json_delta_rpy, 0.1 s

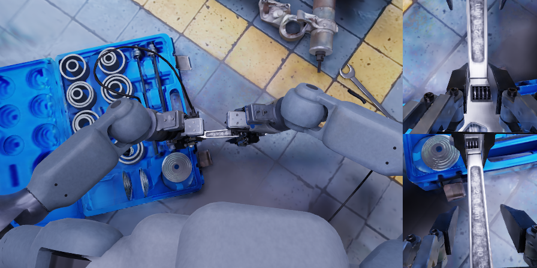R 314 12 169, -9 49 -87, 98 18 0, 49. L 300 77 152, 10 -55 -83, -98 -18 0, 20. Camera 98 57 1442, 16 2 -99, 12 -99 0

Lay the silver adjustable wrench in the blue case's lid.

{"right": {"position": {"x": 6.4, "y": -22.8, "z": 5.1}, "rotation": {"roll": -0.1, "pitch": -0.1, "yaw": -2.0}, "grip": 0.49}, "left": {"position": {"x": -4.5, "y": 13.6, "z": -1.2}, "rotation": {"roll": 0.3, "pitch": 0.2, "yaw": 3.0}, "grip": 0.00}}
